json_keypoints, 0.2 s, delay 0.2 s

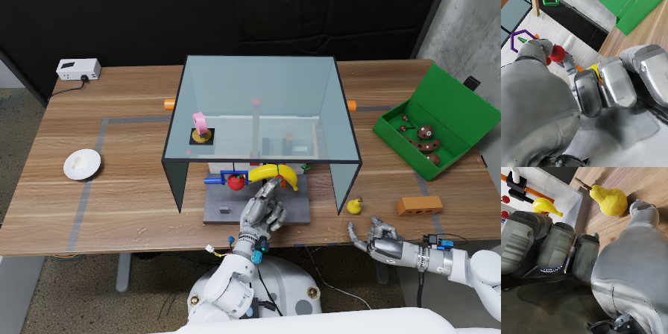R 332 -307 33, 97 18 -15, 17 -98 -9, 59, tips -69 -132 231, -68 -203 231, -28 -145 132, -7 -147 129, 13 -153 122. L 391 -62 197, 46 -72 52, 52 -26 -81, 18, tips -64 154 216, -66 182 218, -33 152 123, -12 153 120, 8 160 113. Camera 33 31 868, 51 -3 -86, -7 -100 0
{"right": {"points": [215.1, -328.4, 50.6, 325.1, -267.9, 36.1, 338.4, -345.7, 29.2], "thumb": [-68.8, -131.7, 231.3], "index": [-67.6, -203.1, 231.4], "middle": [-28.2, -145.2, 131.7], "ring": [-7.3, -147.0, 129.1], "little": [12.6, -153.1, 122.2]}, "left": {"points": [336.3, 24.2, 134.5, 401.1, -66.9, 181.9, 381.4, -56.9, 212.9], "thumb": [-64.1, 153.6, 216.0], "index": [-65.7, 182.0, 217.9], "middle": [-32.9, 152.3, 122.9], "ring": [-11.6, 153.3, 120.2], "little": [8.1, 159.7, 113.4]}}

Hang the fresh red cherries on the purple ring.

{"right": {"points": [215.0, -328.4, 50.6, 325.2, -268.6, 36.0, 338.3, -345.0, 29.3], "thumb": [-69.0, -131.6, 231.3], "index": [-67.7, -203.3, 231.4], "ring": [-7.3, -147.0, 129.2]}, "left": {"points": [329.3, 26.2, 132.3, 392.5, -63.3, 182.3, 383.4, -58.0, 199.3], "thumb": [-64.1, 153.5, 216.1], "index": [-65.7, 181.9, 217.9], "ring": [-11.6, 153.4, 120.1]}}
